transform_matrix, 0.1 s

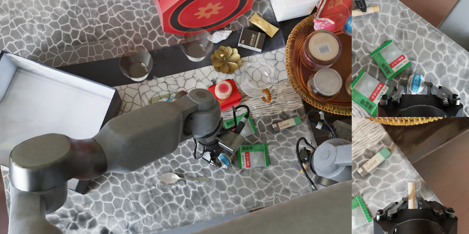R 186 -384 22, 12 -12 -99, -65 -76 1, 14. L 258 -170 21, -28 -20 -94, -60 80 1, 33. Camera 124 11 1200, 24 -8 -97, -31 -95 0
right matrix: 0.754 -0.645 0.123 0.186 -0.634 -0.764 -0.119 -0.384 0.171 0.011 -0.985 0.022; gripper: 0.014
left matrix: -0.748 -0.601 -0.281 0.258 -0.567 0.799 -0.202 -0.170 0.346 0.008 -0.938 0.021; gripper: 0.033

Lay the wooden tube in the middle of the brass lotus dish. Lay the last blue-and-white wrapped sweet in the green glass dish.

right matrix: 0.753 -0.645 0.130 0.203 -0.635 -0.764 -0.113 -0.377 0.172 0.002 -0.985 0.060; gripper: 0.000
left matrix: -0.749 -0.602 -0.277 0.268 -0.565 0.799 -0.206 -0.167 0.345 0.002 -0.939 0.048; gripper: 0.019
